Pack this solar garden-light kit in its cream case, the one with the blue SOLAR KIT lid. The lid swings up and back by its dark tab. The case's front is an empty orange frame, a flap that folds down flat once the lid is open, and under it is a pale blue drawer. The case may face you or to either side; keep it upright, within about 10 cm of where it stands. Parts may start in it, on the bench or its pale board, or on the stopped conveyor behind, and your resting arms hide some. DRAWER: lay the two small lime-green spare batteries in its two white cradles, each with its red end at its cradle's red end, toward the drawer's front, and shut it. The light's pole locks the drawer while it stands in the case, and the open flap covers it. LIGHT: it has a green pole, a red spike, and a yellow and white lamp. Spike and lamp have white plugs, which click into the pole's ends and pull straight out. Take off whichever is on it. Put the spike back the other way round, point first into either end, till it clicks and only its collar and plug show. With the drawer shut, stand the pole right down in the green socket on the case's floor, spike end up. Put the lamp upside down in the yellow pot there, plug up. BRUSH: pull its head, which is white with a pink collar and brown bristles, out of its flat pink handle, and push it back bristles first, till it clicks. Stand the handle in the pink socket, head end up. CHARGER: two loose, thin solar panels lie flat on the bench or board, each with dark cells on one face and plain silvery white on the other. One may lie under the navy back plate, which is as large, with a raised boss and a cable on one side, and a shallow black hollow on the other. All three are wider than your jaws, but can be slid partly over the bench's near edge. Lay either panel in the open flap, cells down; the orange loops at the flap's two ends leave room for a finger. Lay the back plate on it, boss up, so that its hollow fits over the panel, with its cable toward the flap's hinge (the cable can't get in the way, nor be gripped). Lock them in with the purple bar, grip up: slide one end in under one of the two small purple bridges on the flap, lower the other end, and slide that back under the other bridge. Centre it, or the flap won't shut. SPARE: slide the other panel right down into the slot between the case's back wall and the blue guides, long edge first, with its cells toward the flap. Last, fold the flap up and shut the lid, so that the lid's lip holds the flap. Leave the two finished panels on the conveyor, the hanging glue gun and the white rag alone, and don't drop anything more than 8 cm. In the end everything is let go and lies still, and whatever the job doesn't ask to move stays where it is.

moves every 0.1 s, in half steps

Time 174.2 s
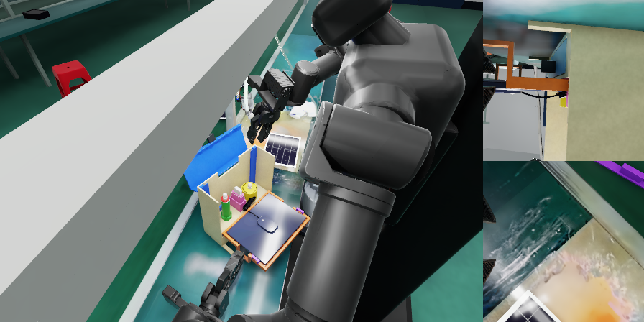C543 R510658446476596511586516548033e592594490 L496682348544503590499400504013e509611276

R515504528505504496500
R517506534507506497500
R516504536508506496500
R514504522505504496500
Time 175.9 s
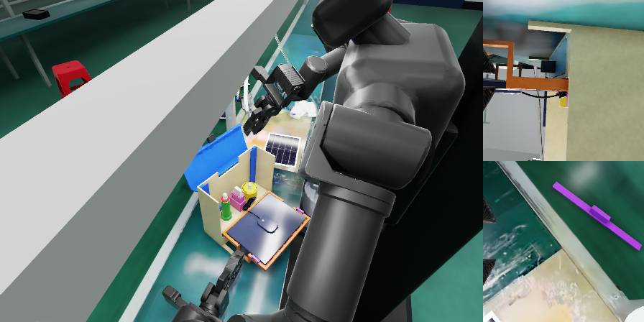C543 R504651451456588515575528559033e599590491 L496682348544503590499400504013e509611276

R450478509509488519500e487488508
R436484518510492514500e472508502
R431492522510496510500
R442496516507498507500
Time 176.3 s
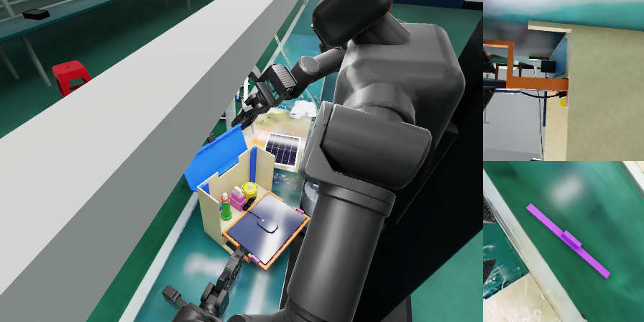C543 R493648454448583518570530565033e595592491 L496682348544503590499400504013e509611276

R446502513505500503500
R437506519506502502500
R437504519506502502500
R438508518504504501500
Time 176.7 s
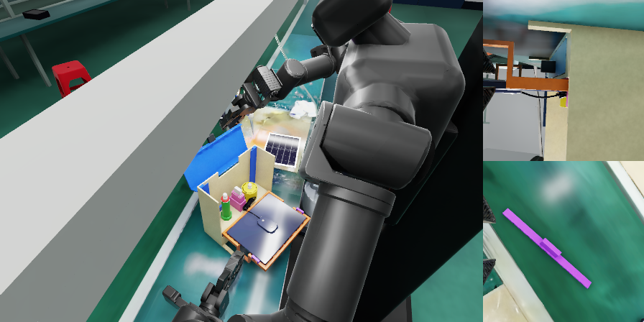C543 R481650458447582522570528566033e586598488 L496682348544503590499400504013e509611276

R436516518501508498500
R451514510501506498500e453510491
R454522509497510498500e451510490
R446534511492514494500
